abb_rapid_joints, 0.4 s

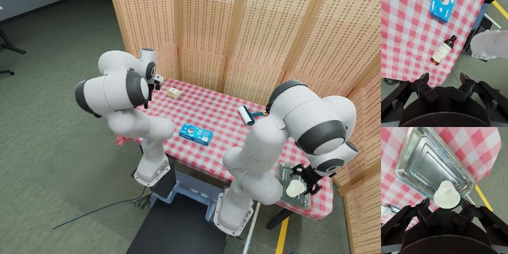R joints -23 -3 -26 -157 -4 137 -50, 212 -495 96, -20 20 -96, -66 -75 -2, 85. L joints 21 -37 13 -161 18 114 44, 223 441 239, -21 4 -98, -90 -40 18, 85. Camera -414 -214 1030, 57 32 -76, 48 -88 0
T_ROB_R: MoveAbsJ [-23.5,-3.3,-25.6,-156.6,-3.8,137.2,-49.6], vmax, fine, tool0;
T_ROB_R: g_MoveTo 84.7;
T_ROB_L: MoveAbsJ [20.8,-36.6,13.5,-160.5,17.9,114.1,43.6], vmax, fine, tool0;
T_ROB_L: g_MoveTo 85.0;

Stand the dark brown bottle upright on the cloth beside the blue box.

T_ROB_R: MoveAbsJ [-26.6,-10.2,-27.4,-150.3,-9.3,125.0,-49.9], vmax, fine, tool0;
T_ROB_L: MoveAbsJ [14.4,-26.2,8.9,-163.7,22.9,120.5,48.4], vmax, fine, tool0;
